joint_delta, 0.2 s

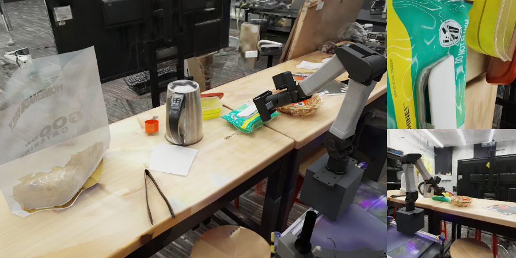R joints -9 84 33 16 -12 -98, 394 -72 75, 82 7 -57, 57 5 82, 42. Camera -287 938 679, 63 -58 -52, -68 -73 0

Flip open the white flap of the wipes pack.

R509522543481521514501
